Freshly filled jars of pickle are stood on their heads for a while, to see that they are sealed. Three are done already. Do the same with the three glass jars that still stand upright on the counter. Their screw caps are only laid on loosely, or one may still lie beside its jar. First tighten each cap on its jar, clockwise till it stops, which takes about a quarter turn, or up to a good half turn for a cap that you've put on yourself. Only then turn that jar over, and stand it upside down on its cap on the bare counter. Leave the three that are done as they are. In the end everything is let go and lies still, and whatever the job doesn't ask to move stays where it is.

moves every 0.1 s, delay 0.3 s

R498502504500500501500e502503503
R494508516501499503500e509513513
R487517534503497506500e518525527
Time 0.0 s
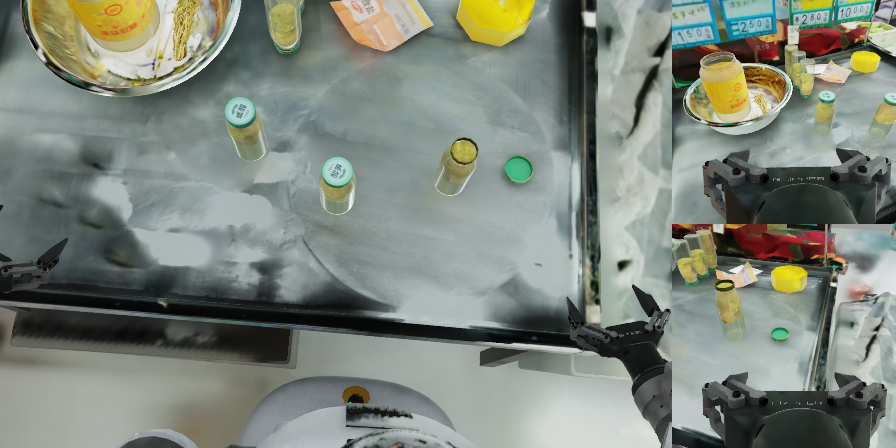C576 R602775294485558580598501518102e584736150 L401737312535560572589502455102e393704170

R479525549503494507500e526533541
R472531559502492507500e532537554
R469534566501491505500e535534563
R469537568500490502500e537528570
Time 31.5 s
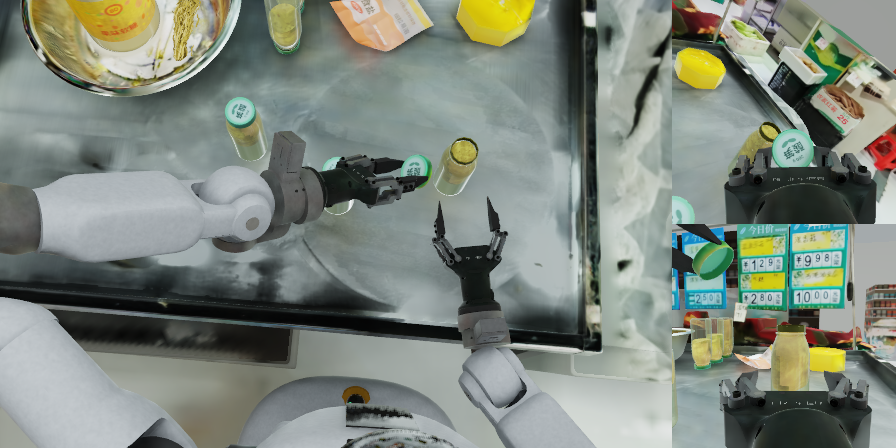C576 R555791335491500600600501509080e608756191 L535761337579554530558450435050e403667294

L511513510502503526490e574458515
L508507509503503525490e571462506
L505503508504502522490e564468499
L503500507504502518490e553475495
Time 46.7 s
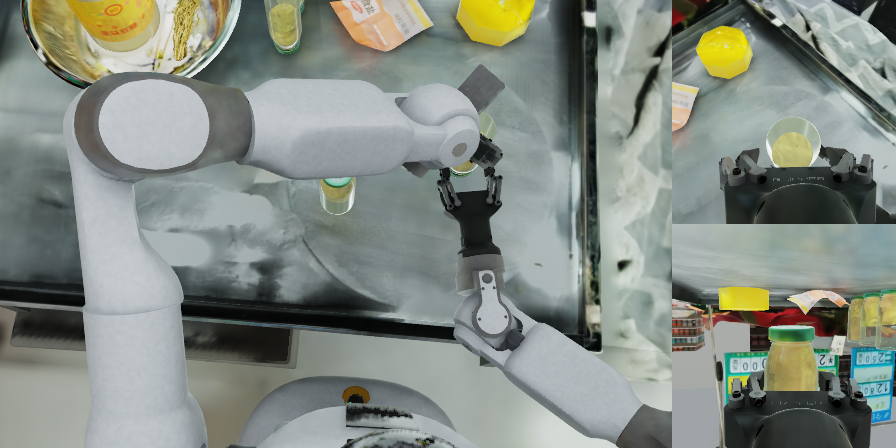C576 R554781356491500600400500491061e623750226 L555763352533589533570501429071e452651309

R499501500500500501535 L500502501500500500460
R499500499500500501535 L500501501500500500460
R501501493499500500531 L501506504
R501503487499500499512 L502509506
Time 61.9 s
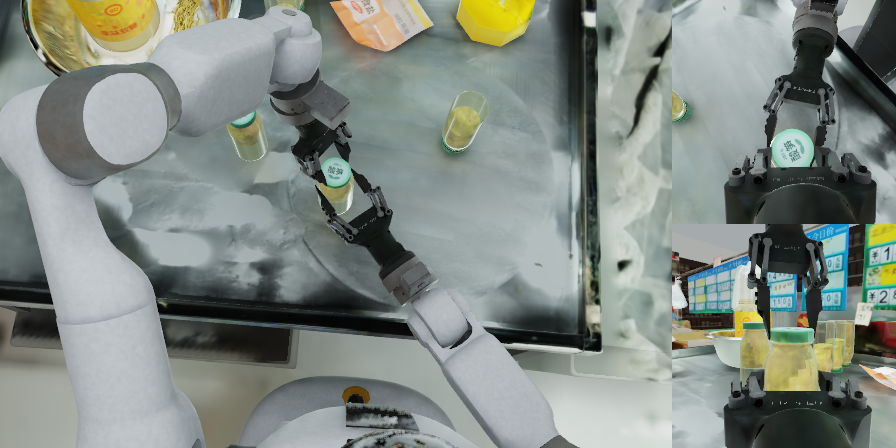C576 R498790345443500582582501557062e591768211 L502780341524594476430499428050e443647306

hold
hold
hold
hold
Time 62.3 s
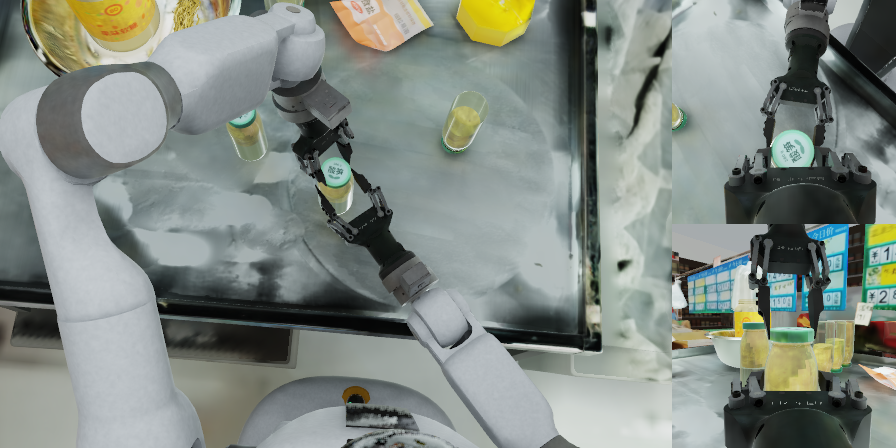C576 R498790345443500582582500557062e591768211 L502780341523594475428500431050e443648307

L500500500500500500532
L500499500500500500532
L499494502500498500529
L497488503500496500512e487498496
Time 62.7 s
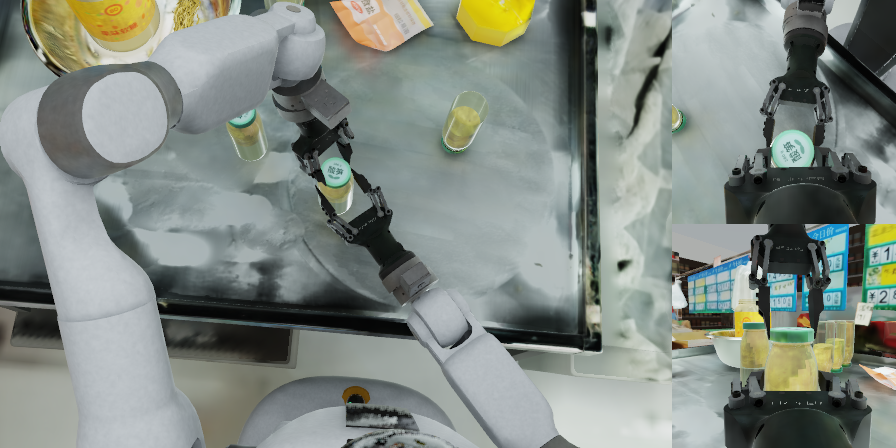C576 R498790345443500582582500557062e591768211 L502780341523594475427500431052e442648307

L496484505500495500500e484496495
Re506498504 L496485504500495500500
Re506498505 L497485503500494500500
L496485503500494500500
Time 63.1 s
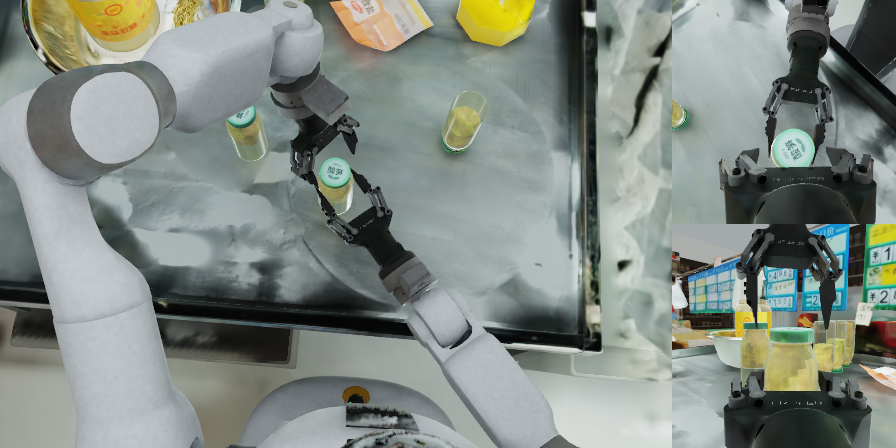C576 R498790345443500582582500557062e591768211 L501777342524594476430499428081e440647306

R502500502 L495485503500495500500
R502500502 L496487502500496500500
R502481502 L494479497499490499513
R502462501 L493470491499484498513
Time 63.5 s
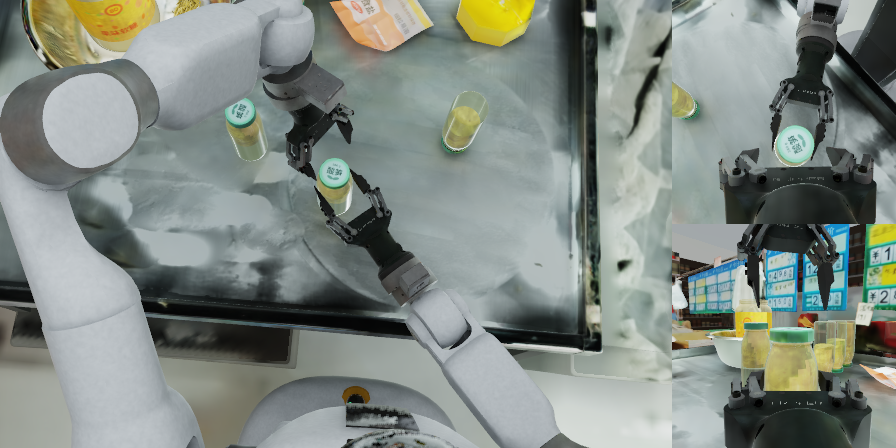C576 R498790345443499582582501557062e593768212 L500771344526594478436500424081e436644303

R500464501508500492490 L492474492499486499510
R499474502516500485490 L495483491499491499500
R499489502516500482490 L496489492499492499500
R499490502515500484490 L495488495499492499500
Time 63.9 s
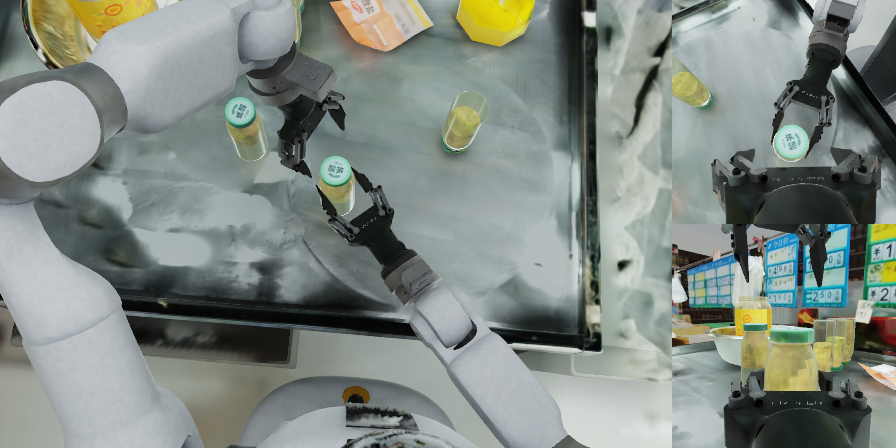C576 R498784345443502582582494557062e595767212 L499761343531593482449501414093e430639298

R498487502513499488490 L496491495499494500500
R498488502513499488490 L496492496500494500500
R499488502514500486490 L497492496500493499500
R499489502514500486490 L497492496499493499500
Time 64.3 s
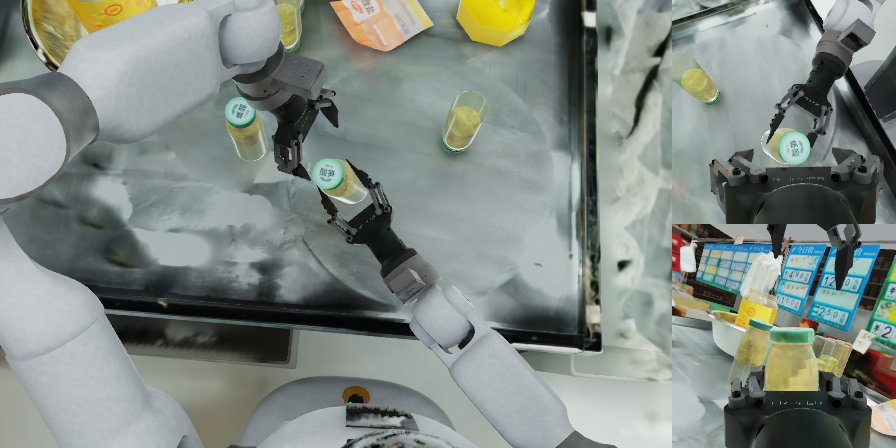C576 R498784344443502582576464554062e598766214 L497756341533593484458500409093e425635294

R498489502512499487490 L497494496499494500500
R498489502511499489490 L497494497500494500500
R498487502511500490490 L497494497500494499500
R498488502507500495490 L497497498499497499500
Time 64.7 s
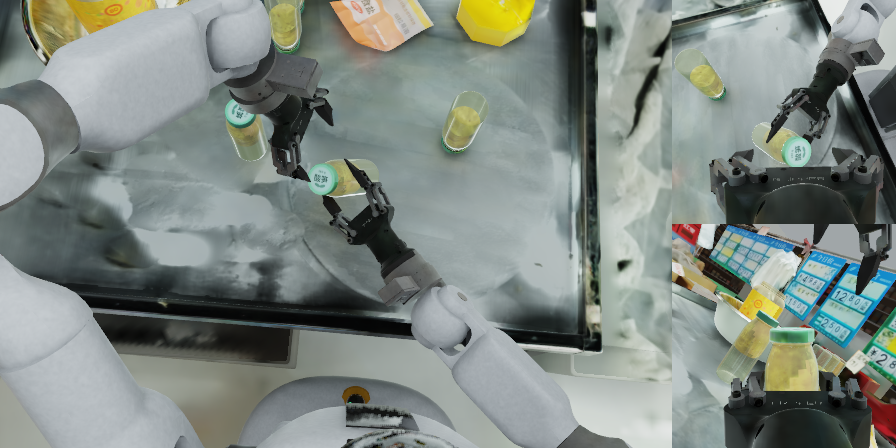C576 R498784344443503582564439547062e601765216 L497753340536593487466500406093e422634291

R498488501509499493490 L498498498499496500500
R498488502513499487490 L498496498499494500500
R498489502515499485490 L497495497500493499500
R497488501515499486490 L497496498500493499500
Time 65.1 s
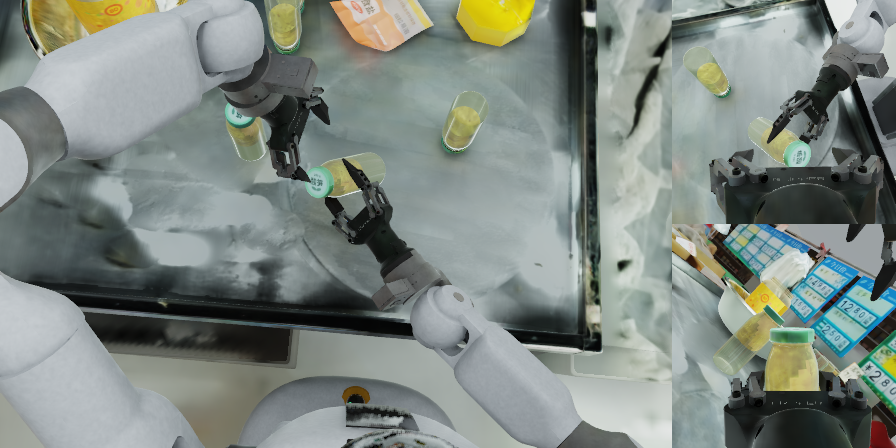C576 R498784344443502582555426540062e603764218 L497752339537592489472500404093e420632289

R498489501514499485490 L497496497499493499500
R498491502509499491490 L498497498499495500500
R498489502518499480490 L498498498500490499500
R497489501530499465490 L499499498500485498500
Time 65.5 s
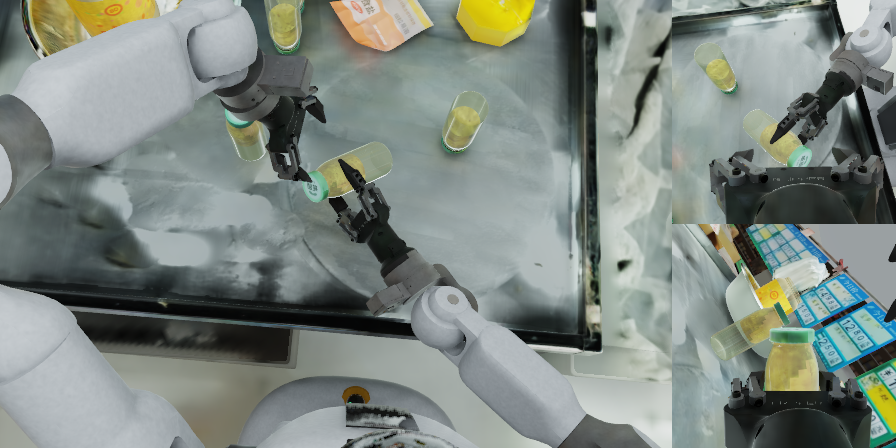C576 R499784344443502582533409526062e606762222 L496750339539592493481500402093e417631286

R497490501533499459490 L497499496499483498500
R496490500533498459490 L498499496499483498500
R495489499533498460490 L498498496500483498500
R496490500533498460490 L498498495500483498500
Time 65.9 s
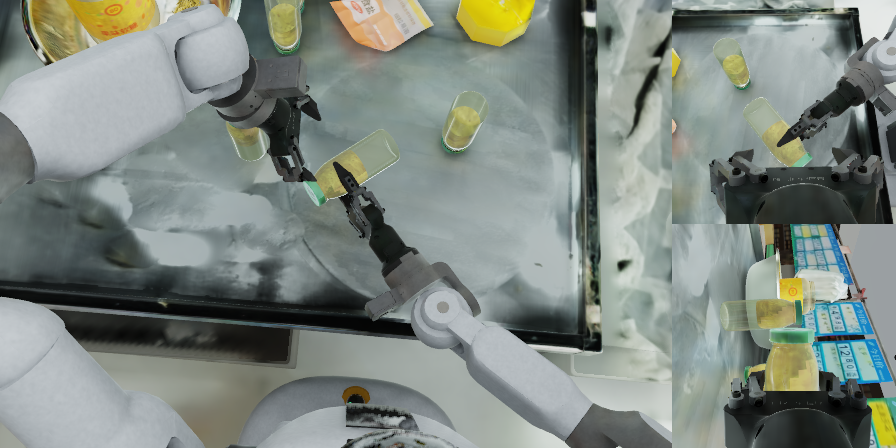C576 R499784345444502583488401495062e610759228 L496749339542591500500500400093e413631283

R496491500533498459490e504494513 L499499495500483498500
R497493501532499458490e502497508 L499499495500483498500e500489487
R498495501532500459490 L499499495500483498500e506484487
R496493500532498459490 L497499496500484499500
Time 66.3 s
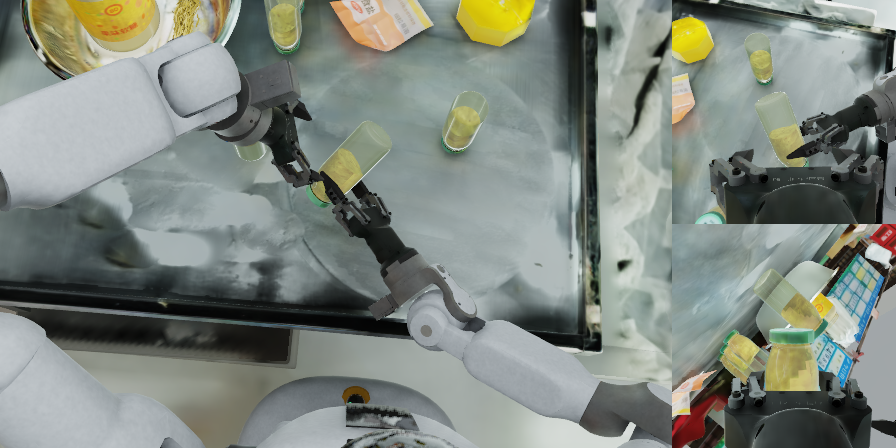C576 R499782345443501582435439455062e614755237 L496748340543589512525501403093e409630278

R498495502519499476490 L498501495499491500500
R500494503506500494490 L499501496e502496497
R498495501 L499500498
R497494500
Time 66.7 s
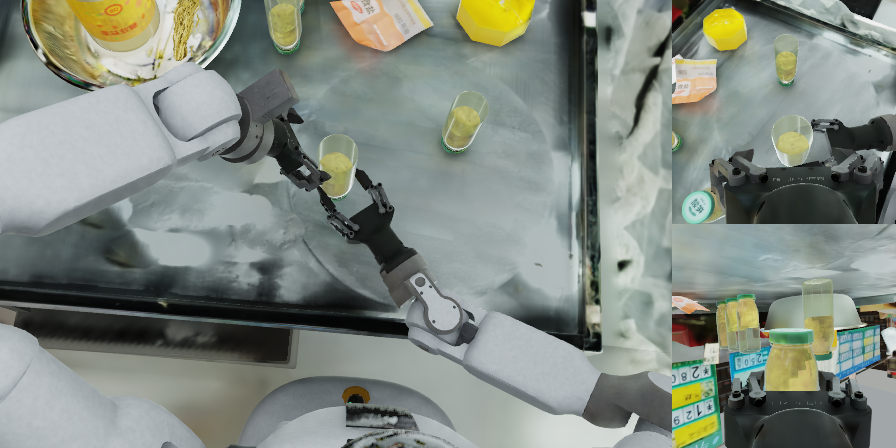C576 R499782345443501582418500443062e615753240 L496747339542588521544500410093e408627274

R497494501
R497494501
R497494500
R498496500
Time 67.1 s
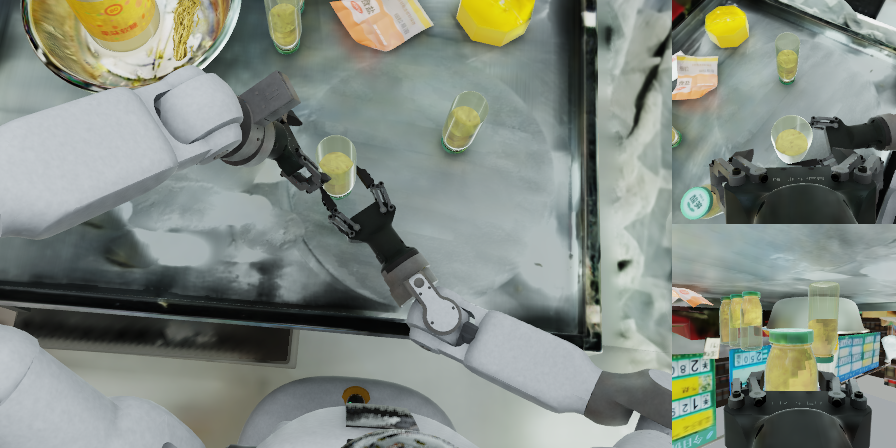C576 R499783345443501582418500443062e616753241 L495747339541589521545500410093e409626274

R498497500
hold
hold
hold
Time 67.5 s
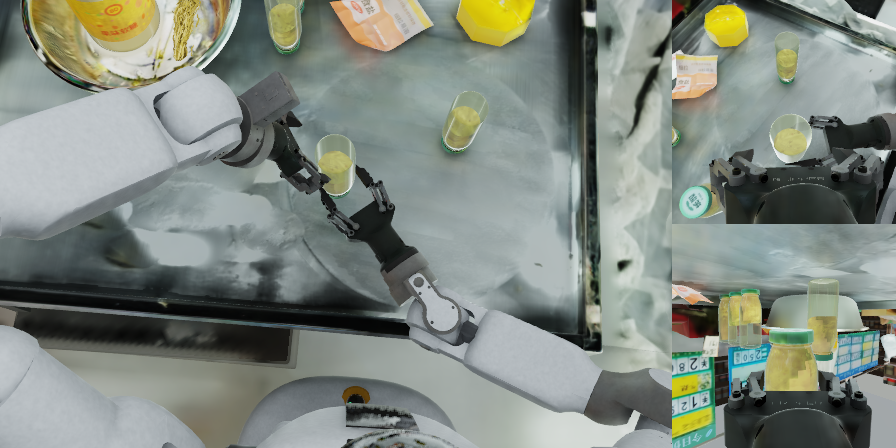C576 R499781345443500582418500443062e616753241 L495747338541589521545500411093e409626274

hold
L502505502500500500486
L505511503500500500486
L506514504500500500489
L507513505e517496511
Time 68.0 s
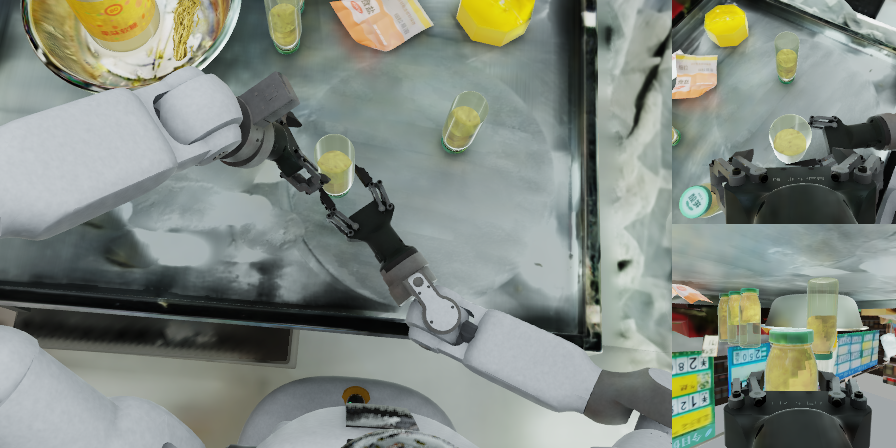C576 R498781345443500582418500443062e616753241 L496747338542589521545500411091e410626275

Re503495507 L506513505e519495511
Re503494509 L502509503
L502509503
R502503499 L505511505
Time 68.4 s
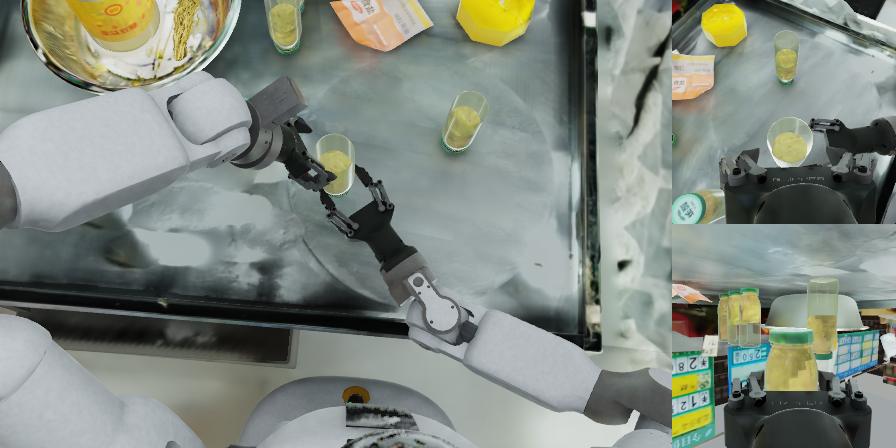C576 R498781345443500582418500443062e616753241 L499753340542588521544500410080e413627279

R502503500 L507514504
R501502500 L507513504
L507512504
Re503495507 L507512505
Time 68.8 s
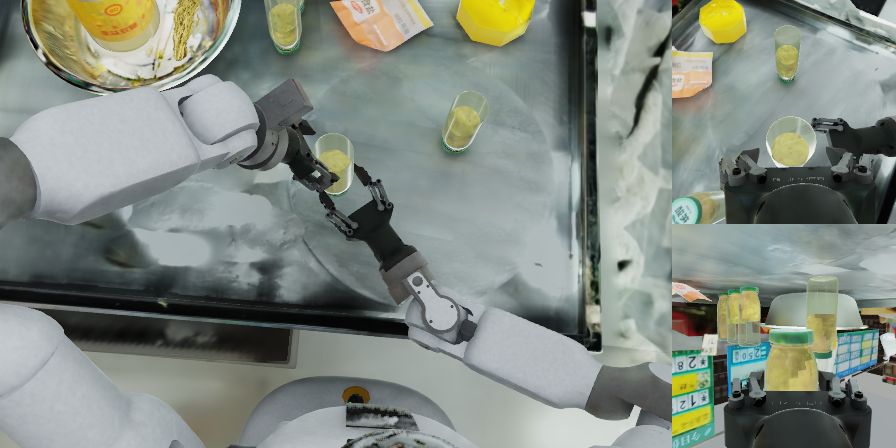C576 R498781345443500582418500443062e616752243 L500757341542589521545500411080e417628282

Re503495508 L507511504
L504507503501500500460
L503503502501500500460
L502501501500500500460
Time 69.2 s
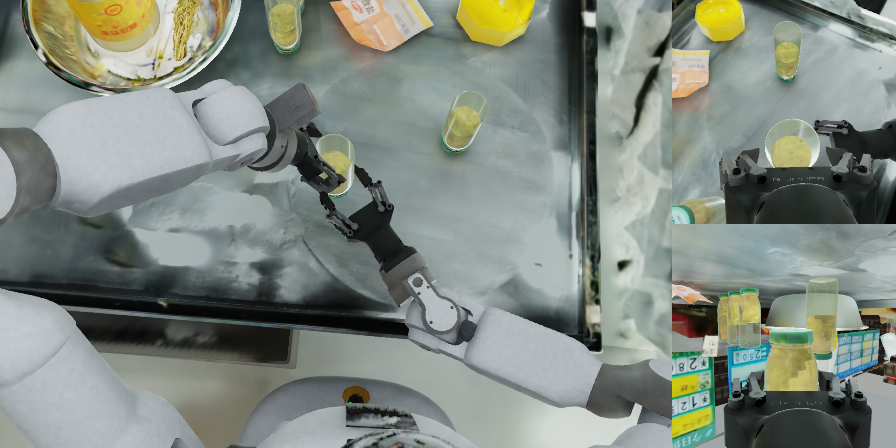C576 R498781345443500582418500443062e616751244 L502762342542589521545500411080e419630286

L502501500500500500460
R500499499500500500534 L501500500500500500460
R501499499500500500534 L501500500500500500460
R504500495500500500531 L502505503
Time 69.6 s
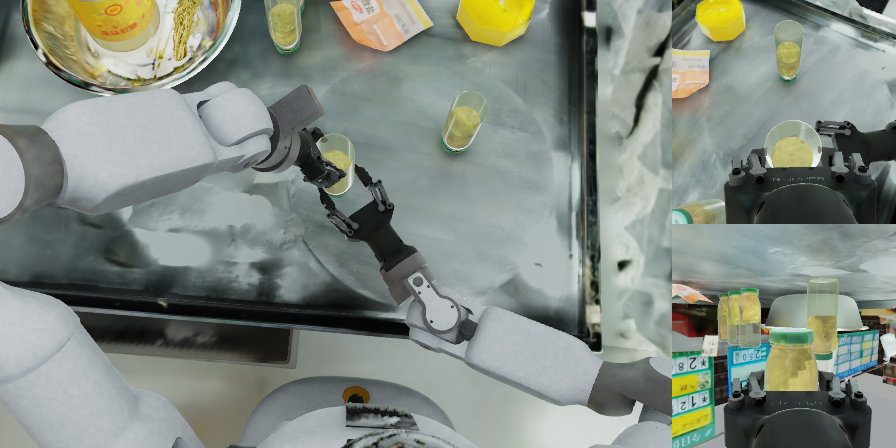C576 R498781345443500582418500443062e617750245 L502763342542588521545500411062e420631287

R509504490499500500512 L502509506
R510506486e511493496 L502511509
R509506484e511493496 L501511510
R508505485 L501511510
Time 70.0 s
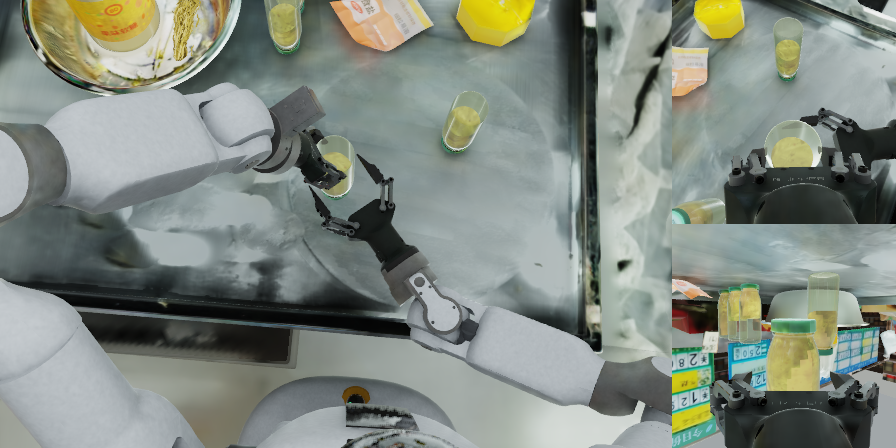C576 R500779344443498582418500443095e618750244 L502765342541589520545499411062e421632289

R509503486 L502511509
R508506488 L502508508
R508506487 L502506511
R509505487 L502505514
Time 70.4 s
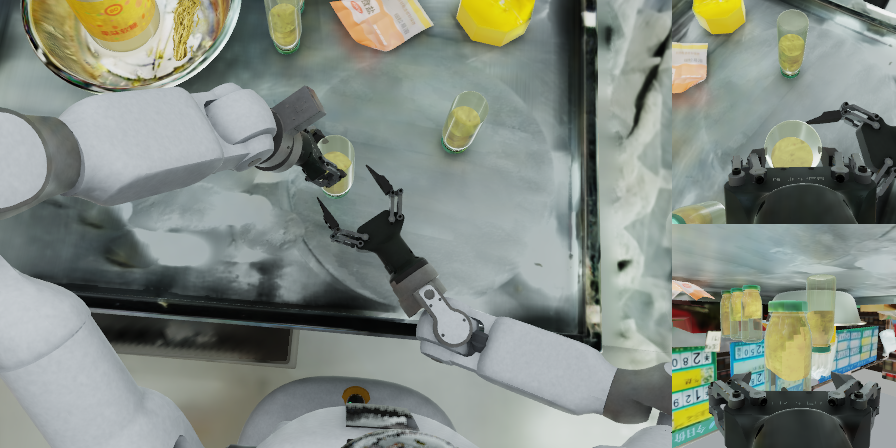C576 R503779339443499582418499443095e622747242 L502771345541589520545499411062e423635293

R509506485 L502505516
R509505485 L503505516
R510505485 L503506516
R510505485 L502505515
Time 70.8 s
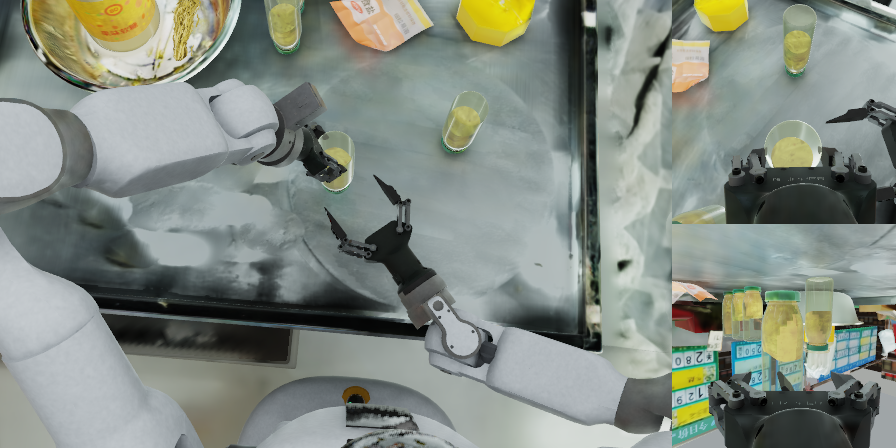C576 R506779335443499582418499443095e625746239 L503774349541589520545500411062e425638296

R508506487 L502504513
R504506492485499517500 L502503512
R501505496472499535500 L503504510
R501502498468500541500 L502504510
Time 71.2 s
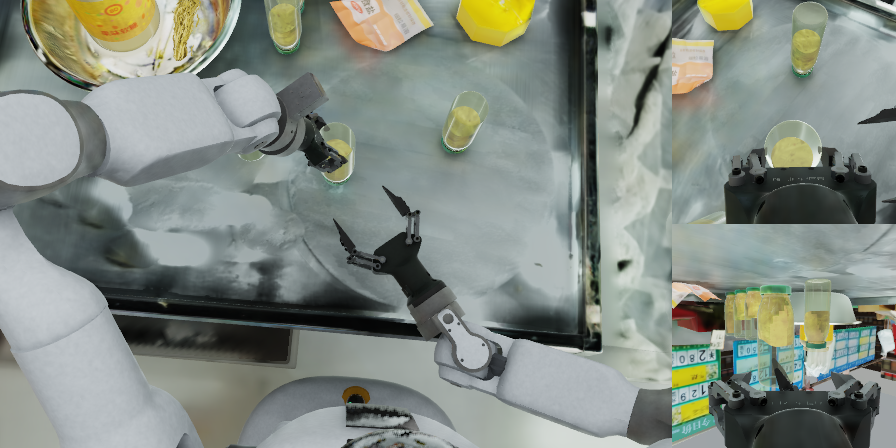C576 R509779330443499582418499443095e627744236 L503777354541589521546500411062e427641298

R500503498469500539500e496510475 L503504509
R501502498482500524500e495513471 L502502507
R502503498482501524500 L502502505
R499505498475500532500 L502502505
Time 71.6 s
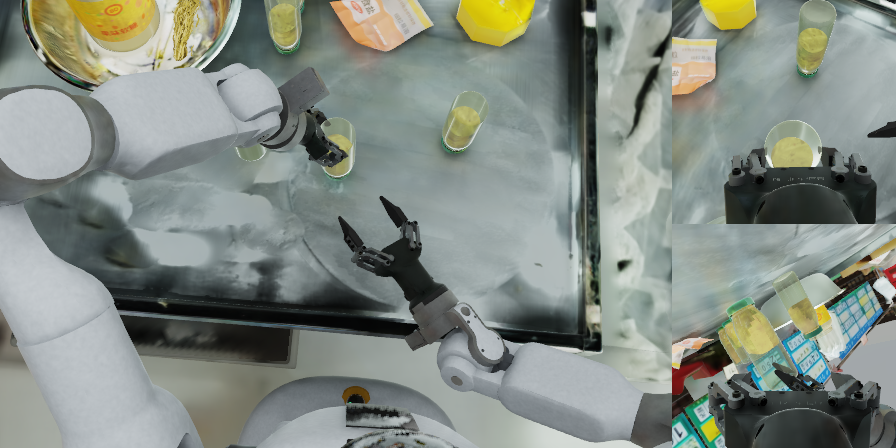C576 R509780330442500581438435456095e628744233 L503779357541589521546500411062e428643300

R499503497480500524500e492511475 L502502505
R499503497481500523500e491512471 L502502505
R500502497477500530500 L503502504
R499502498480500527500 L503502504
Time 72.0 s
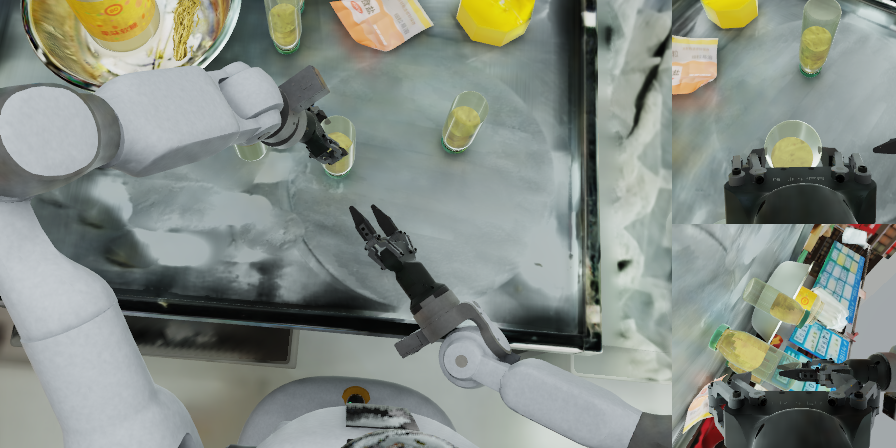C576 R510780330443500582467409476095e625748224 L503781358541589521546500411062e429645301

R500503498480500526500 L503502504
R499504498477500530500 L502502504
R499503498479500528500 L502502503
R499503498478500529500 L502502503
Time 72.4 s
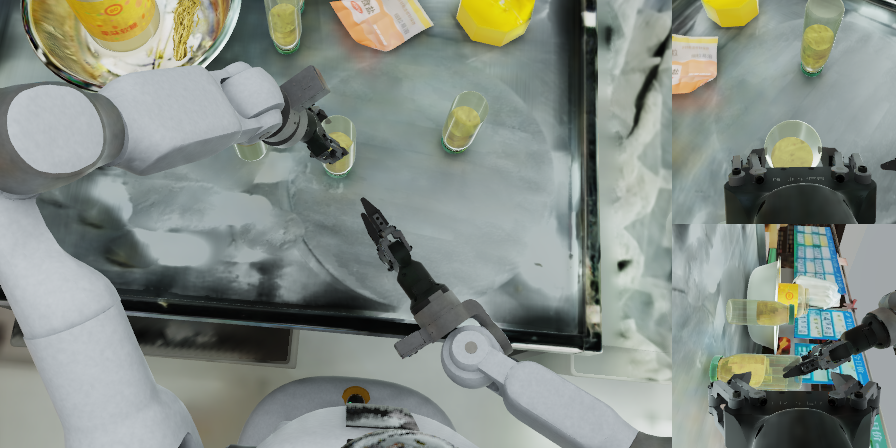C576 R510780330443500582508400505095e622751217 L504783359541589521546500411062e429646302

R499503498475499533500 L502503503
R499502497480499526500 L502502503
R500503498478500529500 L502502503
R499503497471500537500 L502502504
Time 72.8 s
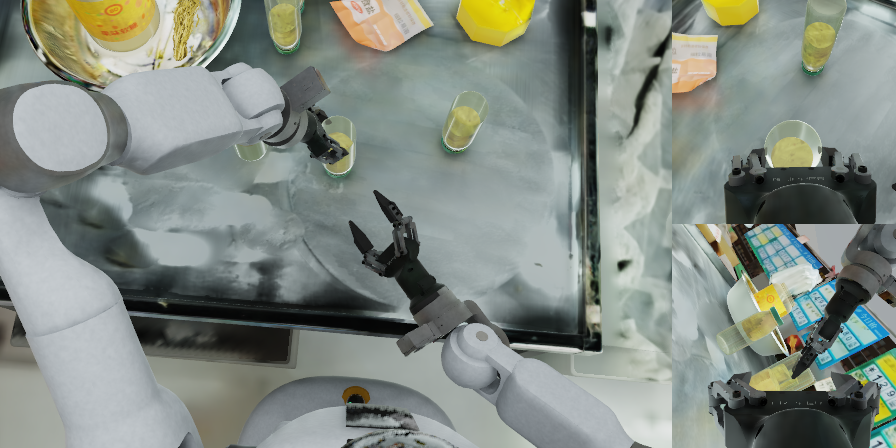C576 R510780329443499582551421535095e619753212 L504784359541589521545500411062e430647303

R499502497481500524500 L502501503
R499501498481500525500e491505487 L501501502
R498501498472500538500e488506486 L500503501
R499501498482500525500 L500503501
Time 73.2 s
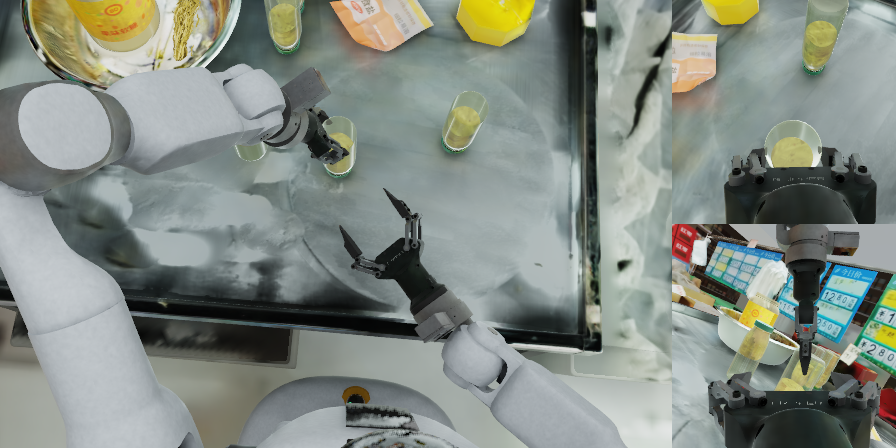C576 R510781329443500582575461552095e617755208 L504785360541589521545500411062e430648304

R501503498496500506500 L499503500
R500502499 L499502500
R500503498 L499502500
R499502498 L499502500
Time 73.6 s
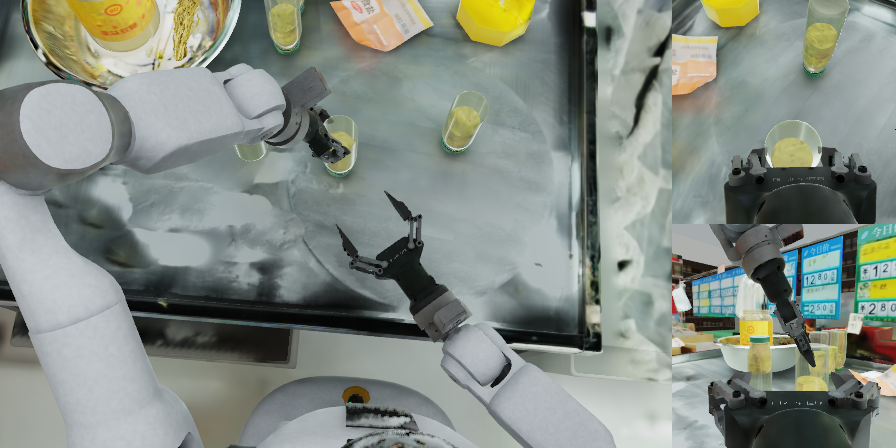C576 R510780329443500582582500557095e614756205 L505785360542588521545500411062e430648304

R499502498 L499502500
R499502498 L499502499
L499502499
L499502499
L499502499
L499502499
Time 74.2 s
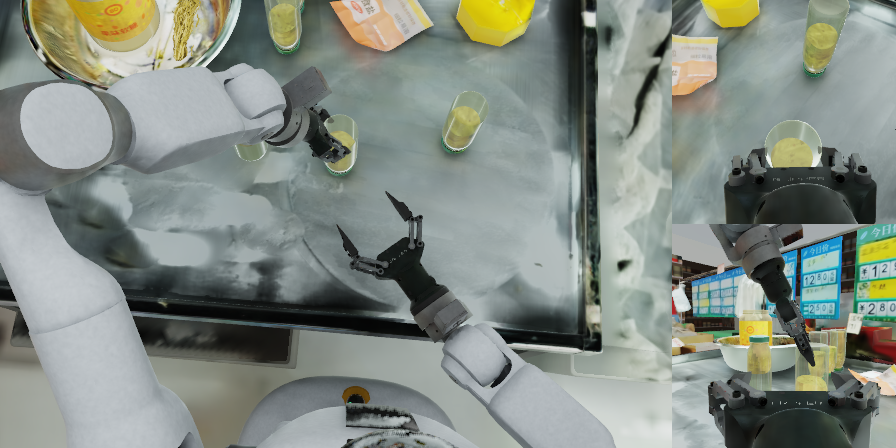C576 R510781329443500582582500557095e614756205 L505785360542588521545500411062e430648304

L499502499
R494499502 L499502499500501500534
R489498503 L499502499500501500534
R486496504 L498501499500500500530
R486496505 L499499501500500500513
R486496505
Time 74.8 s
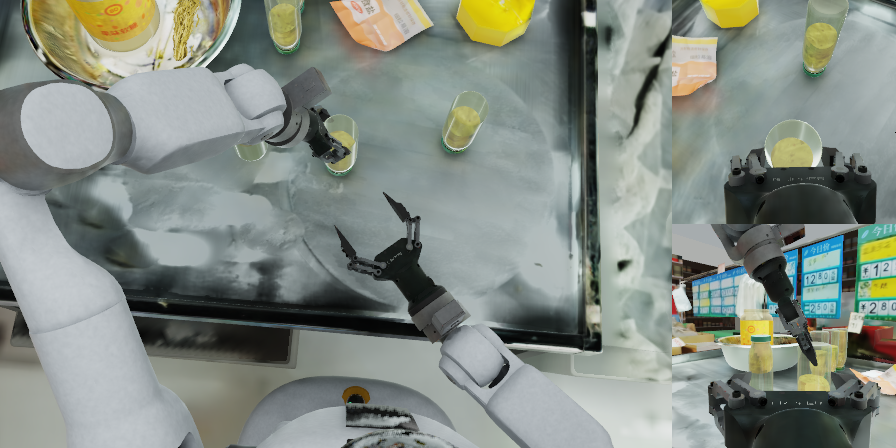C576 R507781329443500582582501557095e613757206 L504786360542588521545500410082e430648304

R488497505 L500498501
R490498505 L496495498500498500488
R491500506 L492491495500496500488
R491500506 L490490493500496500490
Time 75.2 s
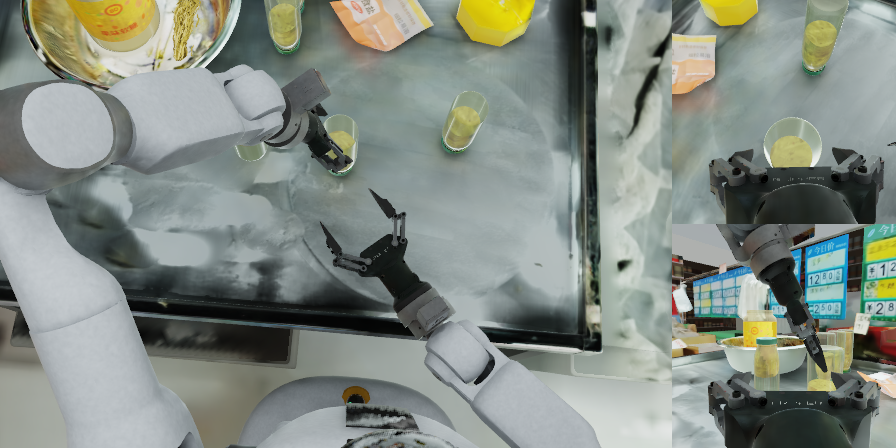C576 R502780331443500582582501557095e609760207 L504786360542588521545500410094e430648303

R491500506 L490491492500496500500
R490500506 L490491493500496500500
R490500506 L491491492499496500500
R490500506 L491490492499496500500
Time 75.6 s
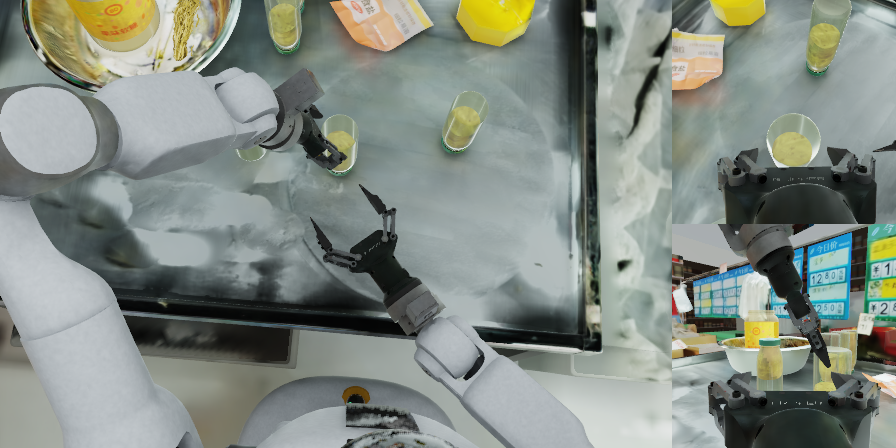C576 R498780332443500582582501557095e606762209 L501782358541588524549501413082e427645301

R492500505 L492492494500496500500
R492501506 L490493495500496500500
R492502506 L488494494500496500500
R491502507 L487493496500495500500
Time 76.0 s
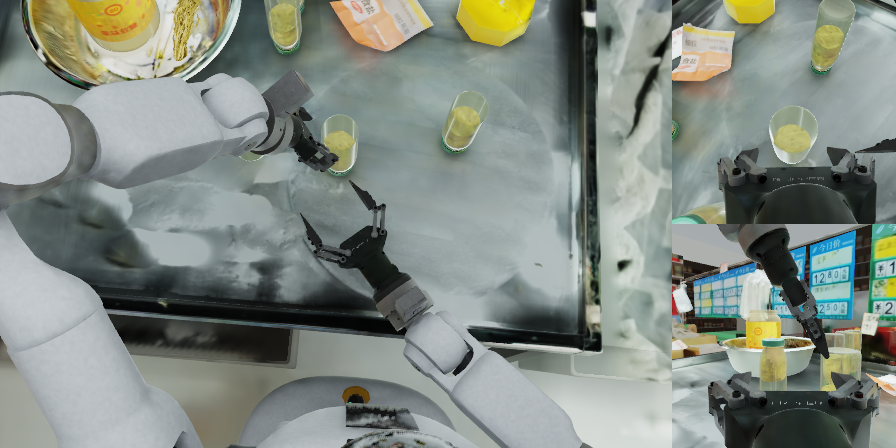C576 R494780334443500582582501557095e602764211 L497778357539588526555501416082e422642297

R491502507 L488494495500495500500
R492501507 L488493495500496500500
R492501507 L487493495499496499500
R491502507 L487493496500495499500
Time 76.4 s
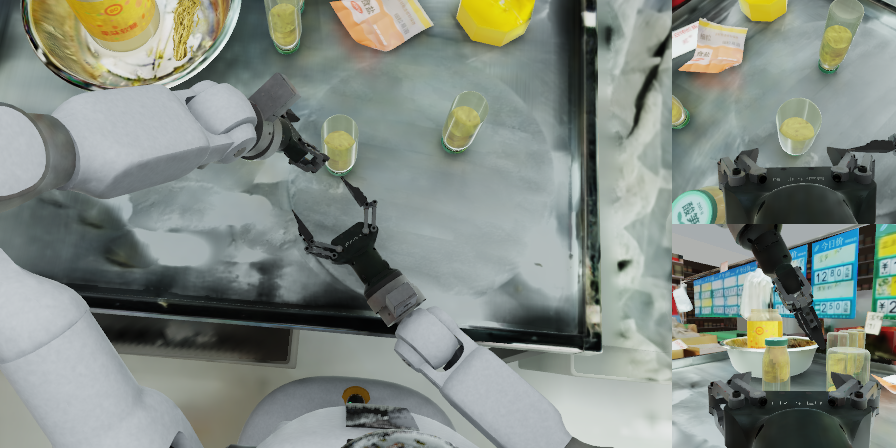C576 R490781336443500582582501557095e599765213 L492776355538588529560501420082e418640294

R492502506 L488494496500495500500
R492502506 L489495496500496500500
R492503507 L487496499500495500500
R491502508 L485497499500495500500
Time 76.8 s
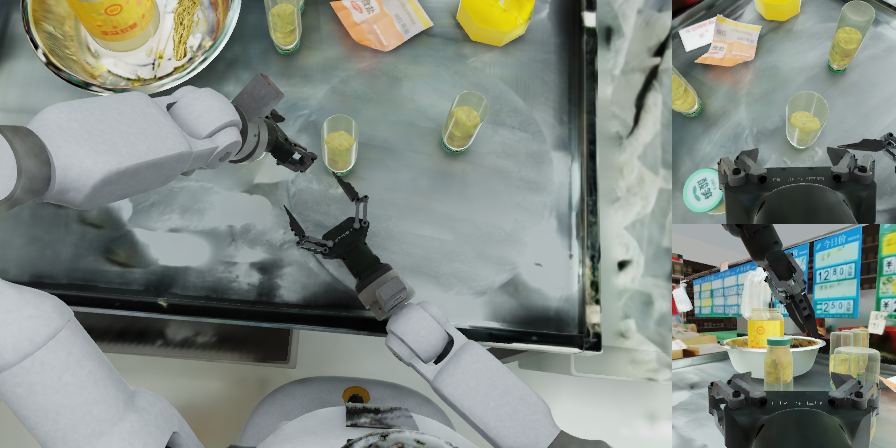C576 R487782338443500582582501557095e596767216 L487773354536588532565500424082e414638290

R492503508 L485496499500495500500
R492502507 L485496499499495500500
R492503507 L486496499499495500500
R492502507 L486496499500495500500
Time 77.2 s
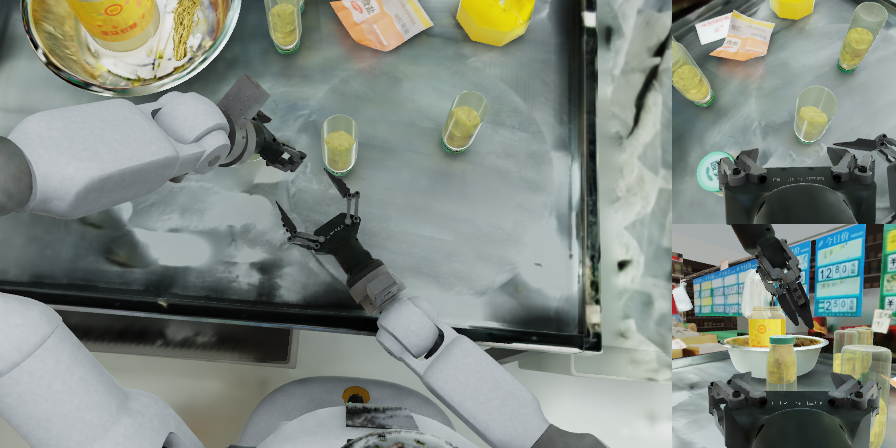C576 R484783341443500582582501557095e592768218 L482771354534587535570501429082e410637286

R493502507 L488497499500496500500
R493502507 L488497500500495500500
R492503508e497500515 L486497502500494500500
R491503509e498500517 L485498502500495500500
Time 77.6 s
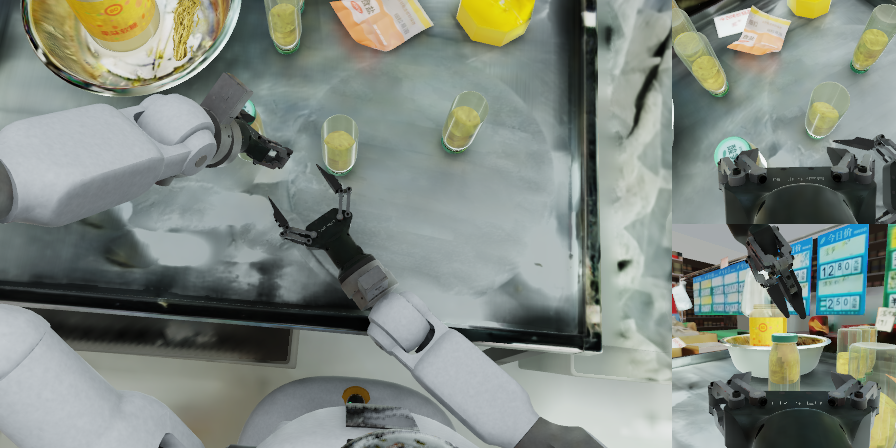C576 R480785343443500582582501557095e589769221 L476769355532587536575500433082e407637283

R491503509 L485498502500495500500
R492503508 L486498502500494500500
R493502508 L488498502500495500500
R494502507 L489499502500496500500
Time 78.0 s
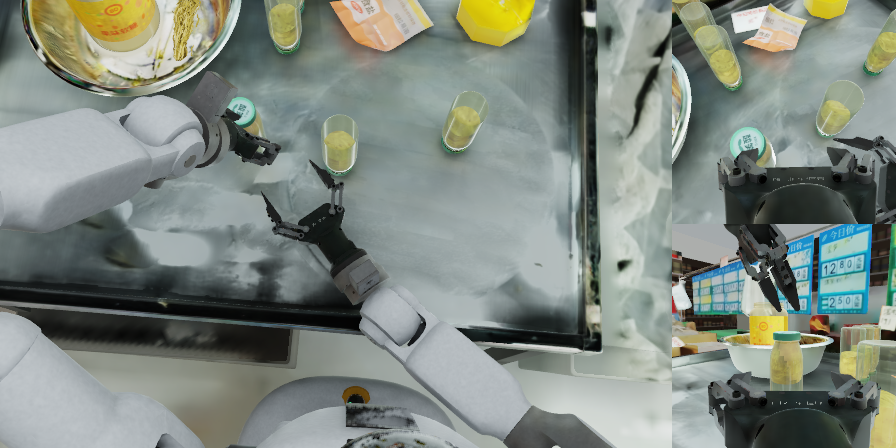C576 R477786346443500582582501557095e587769225 L470768356529587539580501439082e404636280

R494501507e499498514 L490499502500496500500
R495502506e501498516 L491498502500496500500
R495502507 L492498503500496499500
R497503507 L493499503500497499500
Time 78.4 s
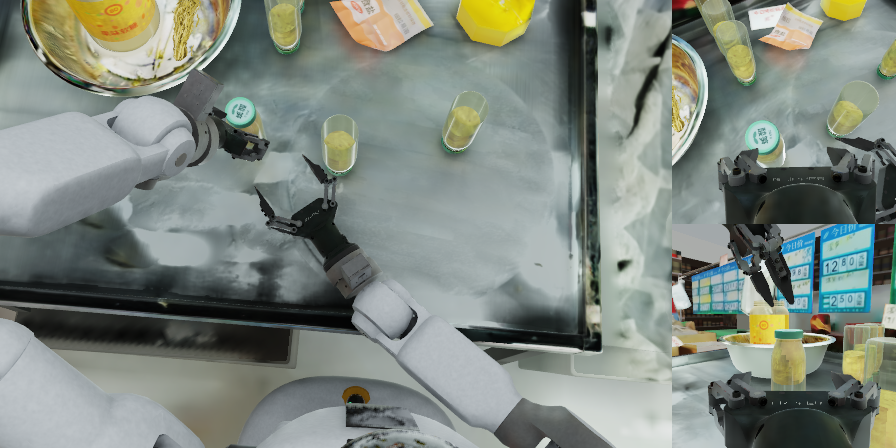C576 R474788348443500582582501557095e585770228 L466768357527587541583501445082e402636278

R497502507 L493500503500497500500
R497501506 L494499504500497500500
R497501505e502497513 L495499503500497500500
R497501505e503497514 L494499503
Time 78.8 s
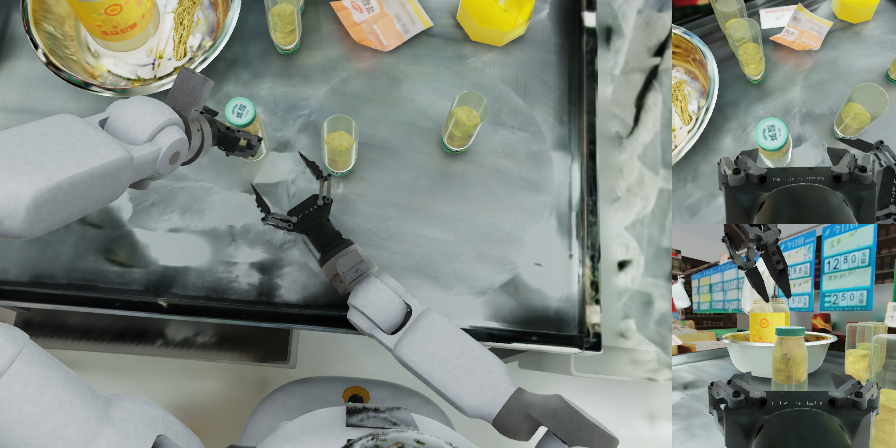C576 R473789350443500582582501557095e585769232 L463767358525587543586500449082e401637277

R498501505 L495499503500498500500
R500503506 L494499503500497500500
R498501505 L495499503
R497500505 L495499503500498500500
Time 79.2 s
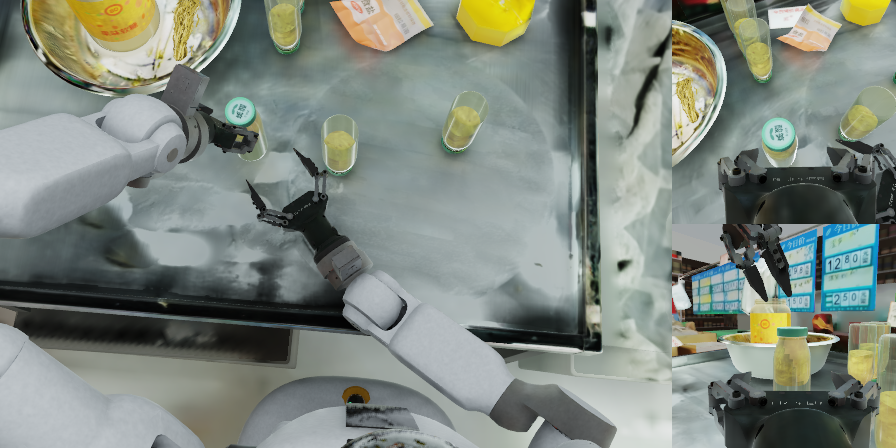C576 R471789352443500582582501557095e584769235 L462767359524587543587500451082e401637277

R497500505e502497513 L495499502500497500500
R498501505e503496514 L494499502
R498500505 L495499502500498500500
R500503505 L495499502500497500500
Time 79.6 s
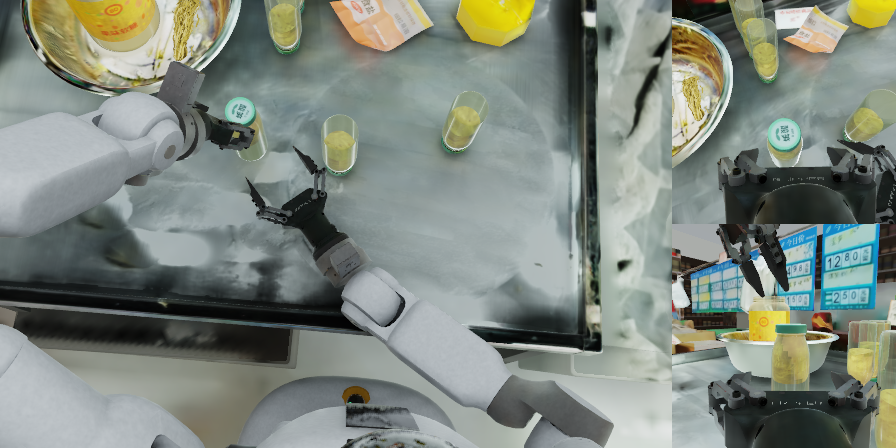C576 R470790353443500582582501557095e583768237 L460767361522587544589500455082e401637277

R500501504 L496499502
R499499503 L498500501
R500499502e503498507 L499500501
R500499502e503498506
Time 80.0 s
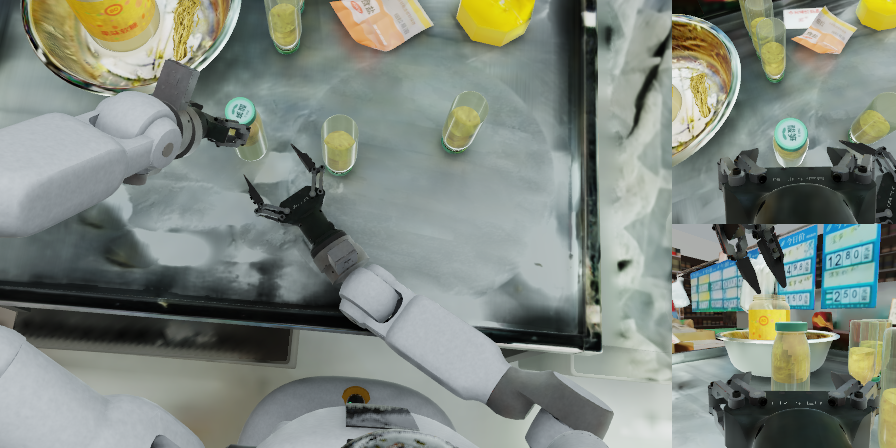C576 R470791354443500582582501557095e584768240 L458766361521587545590500457082e400637276

R501499502
R503500502
R502500501
hold
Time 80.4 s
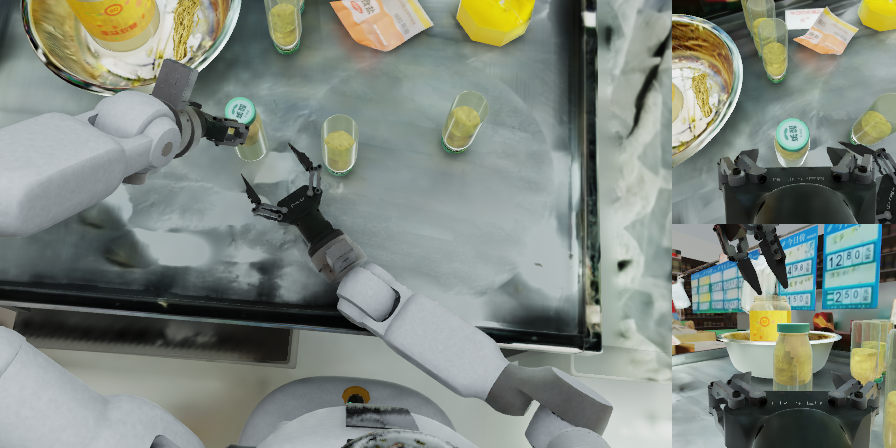C576 R469790354443500582582501557095e583767241 L458766362521587545590500457082e400637276

hold
hold
R497499505500500500485 L502503502500500500487
R493499510500500500485 L503507505500500500487
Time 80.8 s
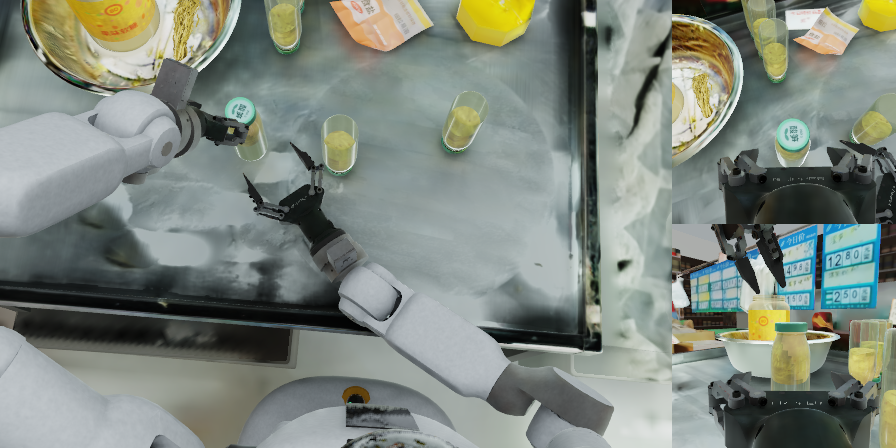C576 R469791355443500582582500557095e583767242 L458766362521587545591500457082e400637277

R490499513500500500489 L504509507500500500490
R489498513 L505508508
R491499513e492496517 L505508507
R491499512e493495518 L505507507
